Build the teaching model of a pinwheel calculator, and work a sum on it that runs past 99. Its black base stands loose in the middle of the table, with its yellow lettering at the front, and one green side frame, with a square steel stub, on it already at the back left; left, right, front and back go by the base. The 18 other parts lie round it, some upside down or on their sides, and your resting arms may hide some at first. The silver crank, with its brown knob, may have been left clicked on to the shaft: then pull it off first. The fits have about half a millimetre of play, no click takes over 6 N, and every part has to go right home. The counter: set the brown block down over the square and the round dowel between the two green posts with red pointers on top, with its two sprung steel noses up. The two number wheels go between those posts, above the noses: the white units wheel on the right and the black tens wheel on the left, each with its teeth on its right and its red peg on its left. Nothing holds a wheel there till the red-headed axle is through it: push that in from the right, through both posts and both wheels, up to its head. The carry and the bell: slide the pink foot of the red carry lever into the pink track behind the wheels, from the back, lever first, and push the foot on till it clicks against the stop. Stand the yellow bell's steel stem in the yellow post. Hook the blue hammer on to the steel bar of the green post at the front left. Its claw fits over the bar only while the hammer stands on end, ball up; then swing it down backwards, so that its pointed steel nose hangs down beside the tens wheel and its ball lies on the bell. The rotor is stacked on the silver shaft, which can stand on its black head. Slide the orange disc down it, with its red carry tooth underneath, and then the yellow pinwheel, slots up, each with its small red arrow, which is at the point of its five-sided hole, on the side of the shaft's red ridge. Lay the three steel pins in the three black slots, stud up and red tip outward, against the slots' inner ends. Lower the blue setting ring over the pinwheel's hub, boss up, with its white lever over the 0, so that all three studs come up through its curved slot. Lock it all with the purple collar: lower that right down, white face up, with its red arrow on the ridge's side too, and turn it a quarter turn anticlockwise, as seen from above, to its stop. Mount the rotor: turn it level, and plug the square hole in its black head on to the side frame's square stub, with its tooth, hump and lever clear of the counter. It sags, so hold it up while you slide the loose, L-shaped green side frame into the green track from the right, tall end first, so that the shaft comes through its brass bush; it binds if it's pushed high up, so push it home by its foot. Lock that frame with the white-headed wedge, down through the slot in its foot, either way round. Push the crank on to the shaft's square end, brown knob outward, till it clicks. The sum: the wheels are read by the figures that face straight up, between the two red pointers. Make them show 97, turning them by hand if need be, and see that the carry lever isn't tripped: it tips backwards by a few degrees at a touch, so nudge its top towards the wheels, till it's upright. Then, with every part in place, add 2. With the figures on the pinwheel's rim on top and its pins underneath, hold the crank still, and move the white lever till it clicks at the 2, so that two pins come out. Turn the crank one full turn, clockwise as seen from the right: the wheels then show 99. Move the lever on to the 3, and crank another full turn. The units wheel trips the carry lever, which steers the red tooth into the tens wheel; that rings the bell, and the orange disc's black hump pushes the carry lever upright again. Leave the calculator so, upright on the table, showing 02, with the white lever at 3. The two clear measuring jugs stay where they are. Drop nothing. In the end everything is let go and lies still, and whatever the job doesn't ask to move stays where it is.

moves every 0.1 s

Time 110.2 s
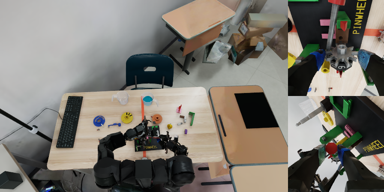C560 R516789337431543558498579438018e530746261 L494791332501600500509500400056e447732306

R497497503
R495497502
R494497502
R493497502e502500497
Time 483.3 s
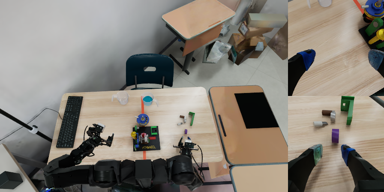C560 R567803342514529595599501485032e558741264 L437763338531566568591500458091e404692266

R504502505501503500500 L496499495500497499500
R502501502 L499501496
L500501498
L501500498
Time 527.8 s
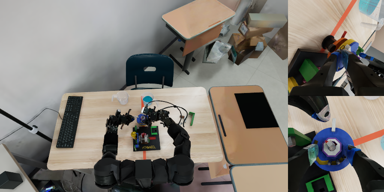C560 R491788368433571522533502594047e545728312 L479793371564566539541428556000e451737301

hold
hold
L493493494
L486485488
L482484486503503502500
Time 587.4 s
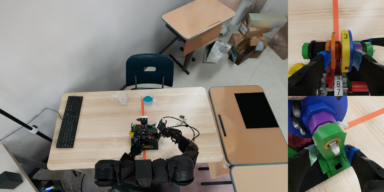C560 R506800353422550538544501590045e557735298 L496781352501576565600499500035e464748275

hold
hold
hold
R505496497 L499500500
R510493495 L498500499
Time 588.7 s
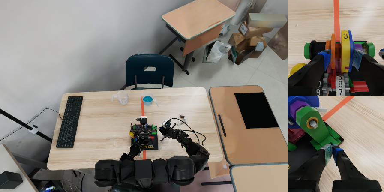C560 R520797353435558549568516572000e569731290 L495781352501576565600498500035e463748275

R508505500491514500500
R508506502490515500500
R507506502490516500500
R505506502491516500500
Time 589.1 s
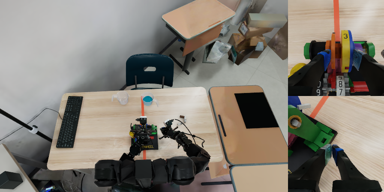C560 R523800354446565553582524552000e569732287 L495781352501576565600498500035e463748275

R501507501491515500500
R500507501491515500500
R495507501490515500500
R496507501490515500500
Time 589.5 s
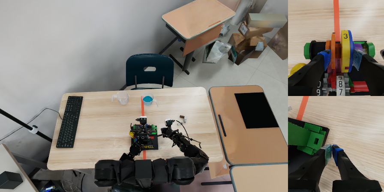C560 R525803354458573555591528532000e567734286 L495781352502576565600498500035e463748275

R495503501495509501500
R496504500496507501500
R497506499495509500500
R495507499494510500500
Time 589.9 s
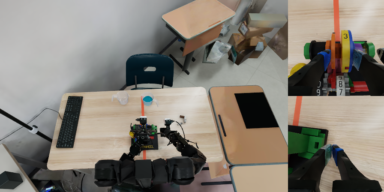C560 R523805355466577554594531515000e565736287 L495781352502576565600498500035e463748275

R496506499495507500500
R497502500498503501500
hold
hold
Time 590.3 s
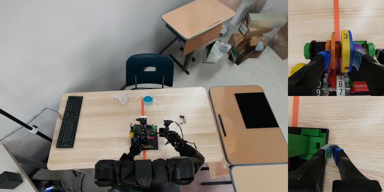C560 R522806355467578553594532511000e563737287 L495781352502576565600498500035e463748275

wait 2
R498501501 L501500501
R496502502 L501499502
R493502502 L501499502
R493501501 L502499501
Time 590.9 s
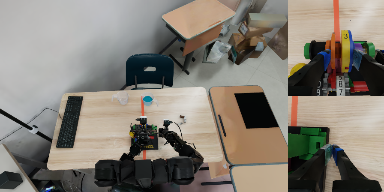C560 R521807355468579553594532509000e562737287 L495781352502576565600498500035e463748275

R493500501
R493499501 L502499501
R492499500 L502498501
R492499500
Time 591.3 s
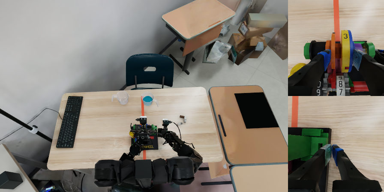C560 R520807355469579553594532508000e561738287 L495781352502576565600498500035e463748275

R490498500
R488498500
R487497500
R485496499500498502500
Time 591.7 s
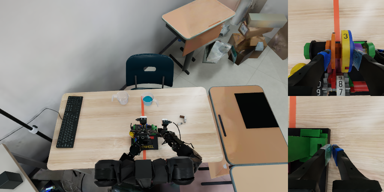C560 R520808355472580553595529507000e560738287 L495781352502576565600498500035e463748275

R485496499500497502500
R485496499501497503500
R486496499501497503500
R485496499500497503500
R486496499500497503500
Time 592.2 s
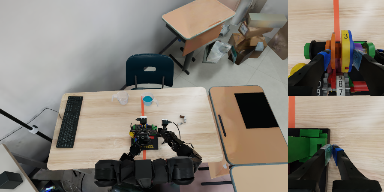C560 R520808355473580553596528506000e560738288 L495781352501576565600498500035e463748275

R485496499501497503500
R486496499501497503500
R487496499501497504500
R487496499500498504500
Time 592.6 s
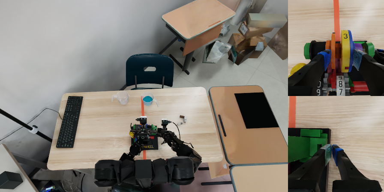C560 R519808355472580553596529507000e560738288 L495781352501576565600498500035e463748275

R487497498500498503500
R491497499
R496498500
R496498500
R502498500 L501500500
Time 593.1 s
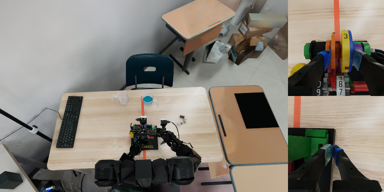C560 R517807355470579553595530508000e560738288 L495781352501576565600498500035e463748275

R508499500 L502500500
R513498500 L502500500500500500514
R518498501 L501500500500500500514
R520499501 L501500500500500499510
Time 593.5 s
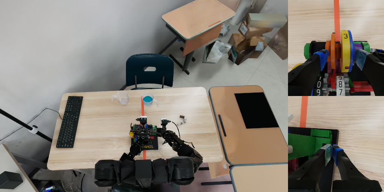C560 R517805355465577553593534512000e561738288 L495781353501576565600499500047e463748275

R518502501500502497500
R521502502500503496500
R519501501499503497500
R521500501499503497500
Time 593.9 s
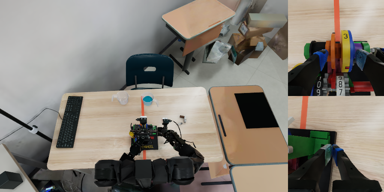C560 R519803356464577553593535512000e563737287 L495781353501576565600499500047e463748275

R521500501499502497500
R521500500499502496500
R519502500499503496500
R516503500499503496500
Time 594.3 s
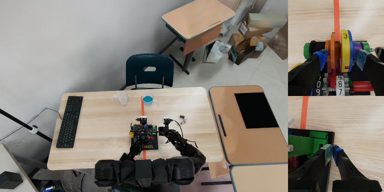C560 R520802356464577553593535513000e564736287 L495781352501576565600498500047e463748275

R515505500499503496500
R516505500499503496500
R516505500499503496500
R516505500499503496500
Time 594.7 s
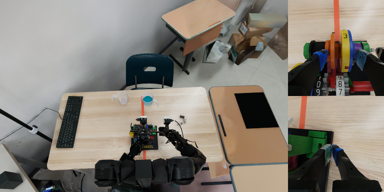C560 R521802356464577553593534513000e565736287 L495781352501576565600498500047e463748275

R511504501499503497500
R507503500
R504501500
R502500500
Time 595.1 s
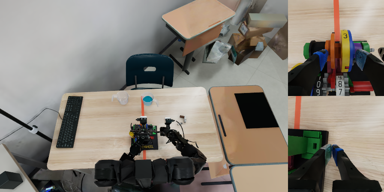C560 R524803356467578553594532510000e565735287 L495781352501576565600498500047e463748275

hold
hold
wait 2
R503500500500494495523 L500490492
R505500500499487489523 L500481485
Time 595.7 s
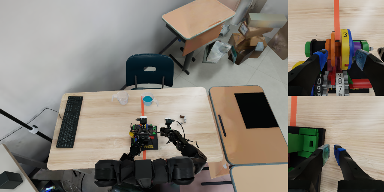C560 R525804354469581550595527514014e566735287 L495779351501576565600498500047e462748274

R506498502498483486516 L492471480502505500500
R506494506499482486500 L480468478504509500500
R510494504498479483500 L463472481506511500540
R513494503497477480500 L454478484505512499540e454493471
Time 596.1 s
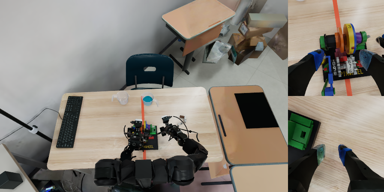C560 R529803355477589539592506540022e567731294 L486769343512574566599497486071e450747267

R514492505498476479500 L444486488505511501531e451486468
R516492504498474479500 L443489491506511501512
R518493504497474478500 L441494492505510502500
R520492505497475477500 L440496494505510502500
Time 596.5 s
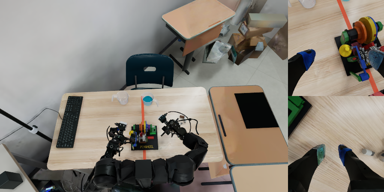C560 R537801355495596529570483570022e567726300 L466764339526568568595496468091e431739256

R519493506497474478500 L439498494504508502500
R518494505497474478500e493500507 L437500494503506503500
R518496505497475478500e492504504 L438500493501503503500
R514497506496476480500 L438499493
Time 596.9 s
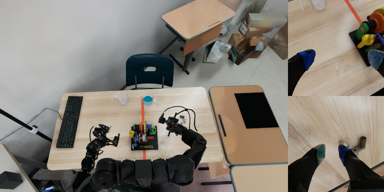C560 R546798357516595526532470590022e566724304 L444763338532565569591498459091e420727249

R515500504496478481500 L462499496
R514500506497480483500 L484501498
R511501506497482485500e493504502
R509503505498483487500e492507500
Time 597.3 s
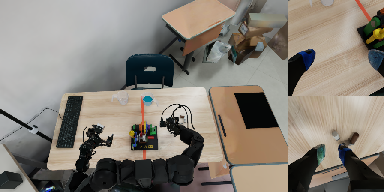C560 R553798360532590529498470595022e563724306 L437763337530566569592500460091e418724247

R506504505498485489500
R508508501496485487500
R508511505497488490500
R508515507498491492500
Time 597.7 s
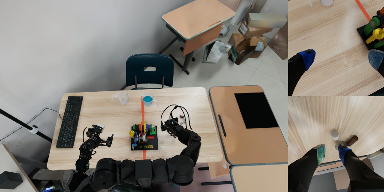C560 R557803360540586532476476594022e560726307 L437763337530566569592499460091e418724247

R506508506500495495500e491508499
R501502502e497506496
R497500500
R497502498
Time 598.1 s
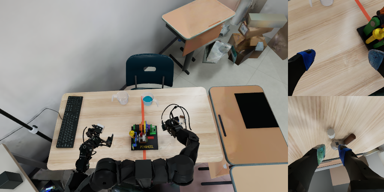C560 R559803363543584535473475593022e558727307 L437763337530566569592499460091e418724247

R498501499
R497501499
R498501499
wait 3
R500505501
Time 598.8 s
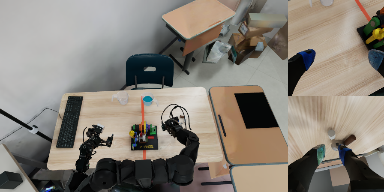C560 R558803362541584534473476593022e558727307 L437763337530566569592499460091e418724247

R501509502
R503509502
R506506503
R505506503
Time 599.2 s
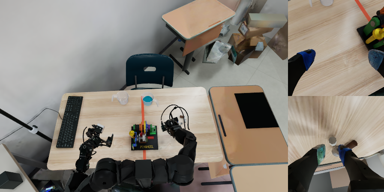C560 R558807363541585533473476593022e555728308 L437763337530566569592499460091e418724247

R505505504e492507497
R505503504e493507496
R504505500
R504504500
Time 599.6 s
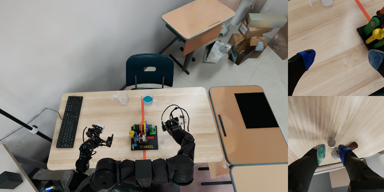C560 R559809364541585534472476593022e553730307 L437763337530566569592499460091e418724247

R503502501
R503500502
R502499502
R501499502
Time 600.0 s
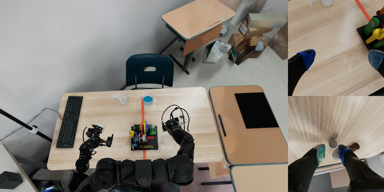C560 R560809363541585533473477593022e552730307 L437763337530566569592499460091e418724247

R501499502
R501498502
R501499502
hold
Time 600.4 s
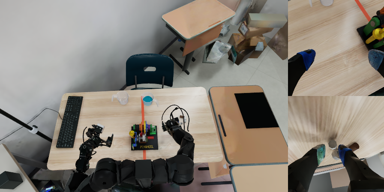C560 R560809364541585534473476593022e552730307 L437763337530566569592499460091e418724247

R502501502
R502502502
R503502502
R503502501
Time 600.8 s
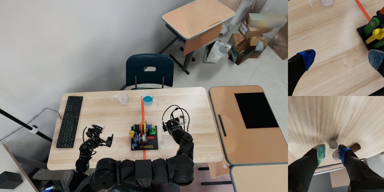C560 R561810364542584534472476593022e551730308 L437763337530566569592499460091e418724247

R501502500499500500483
R500501500499500501483
R499501500499500501492
R499500499500500501492
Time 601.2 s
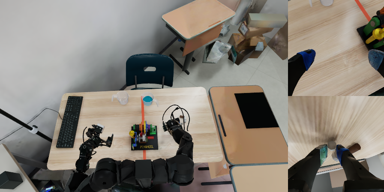C560 R561810364542585534472477593015e550730308 L437763337530566569592499460091e418724247

R499500499500500500492
hold
hold
R503500500
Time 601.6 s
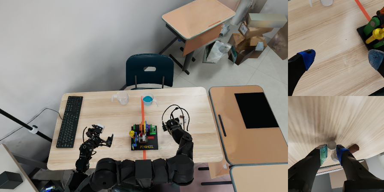C560 R560810364541585534472476593015e550730308 L437763337530566569592499460091e418724247

hold
hold
hold
hold
R499489500
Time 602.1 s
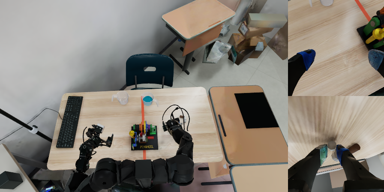C560 R561810364542585533472477593015e552730308 L437763337530566569592499460091e418724247

R499477500500500501490
R493477499499501509490
R488482498498503516490
R483484497497503520490
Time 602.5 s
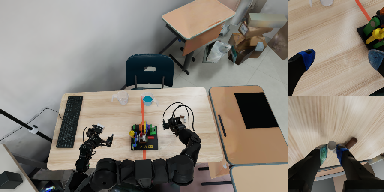C560 R557803362529591529480476595015e561726306 L437763337530566569592499460091e418724247

R483483497497503521490
R479485495497504523490
R476488492496504525490
R470491491496504528490
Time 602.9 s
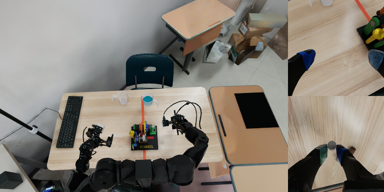C560 R548798360497597524494476597015e568721305 L437763337530566569592499460091e418724247

R469493490496505529490
R468496490495506528490
R469500488495505526490
R473501490496505522490
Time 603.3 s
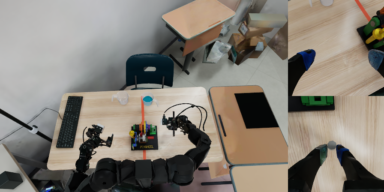C560 R534795356462590520509482598015e570721303 L437763337530566569592499460091e418724247

R476502492496505520490
R476502495497504519490
R475502495497504518490
R475502496497504517490
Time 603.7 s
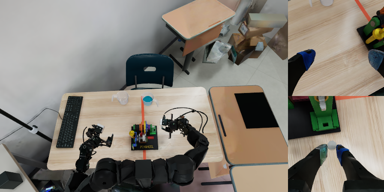C560 R526796354442579518517490598015e568724302 L437763337530566569592499460091e418724247

R476502497497504517490
R474503498498503512490
R474505498499502506490
R482502499
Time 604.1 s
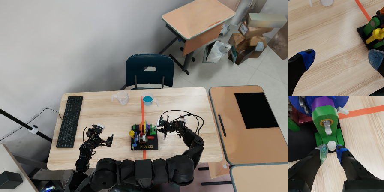C560 R514797353429568518521496598015e563728302 L437763337530566569592499460091e418724247

R494501500
hold
hold
hold
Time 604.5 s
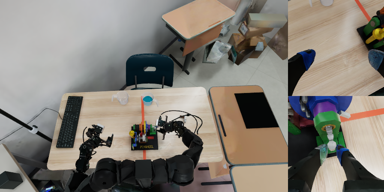C560 R513797353429568518521496598015e562728303 L437763337530566569592499460091e418724247

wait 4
R498502499
R497503499
R498504499
R497504499
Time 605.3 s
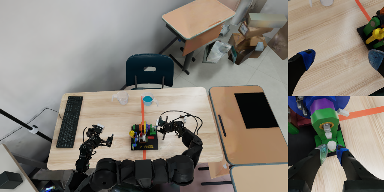C560 R513798353429568520523496597015e562729303 L437763337530566569592499460091e418724247

R498503499
R499501499
hold
R498500499
R499500499
R499500499
hold
R498500499
R497501498
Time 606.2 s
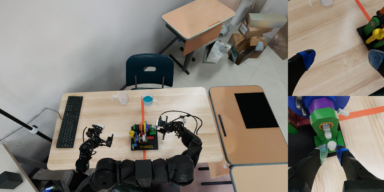C560 R513798353429568520523495597015e561729303 L437763337530566569592499460091e418724247

R497501497
R497501497
R498500499
hold
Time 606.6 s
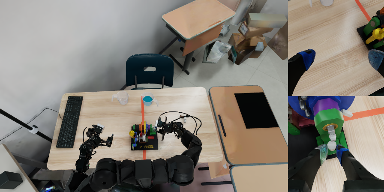C560 R512799352429568519522496597015e561729302 L437763337530566569592499460091e418724247

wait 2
R500500501
R500501502
R500501502
R500502502
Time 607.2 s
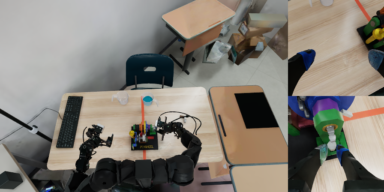C560 R512799352429568519523496597015e561730302 L437763337530566569592499460091e418724247

R501503501
R501504500
R500504499
R500502499
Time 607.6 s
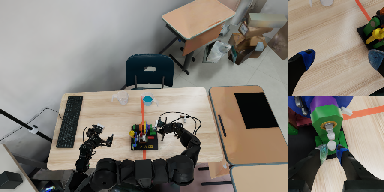C560 R512800352429568520523496597015e560730303 L437763337530566569592499460091e418724247

hold
hold
R500502499
R500505499
R501506499
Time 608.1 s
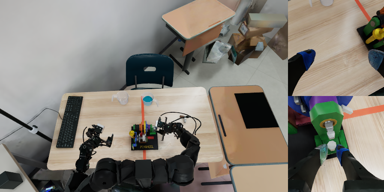C560 R512801352429568520523496597015e559730303 L437763337530566569592499460091e418724247

R500505499
R500505499
R500506499
R500506499
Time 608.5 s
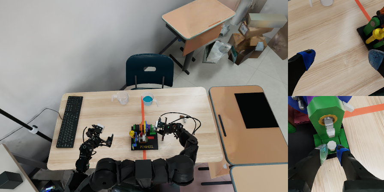C560 R512803352429567520523496597015e557731304 L437763337530566569592499460091e418724247

R500506498
R500504498
R500502500
hold
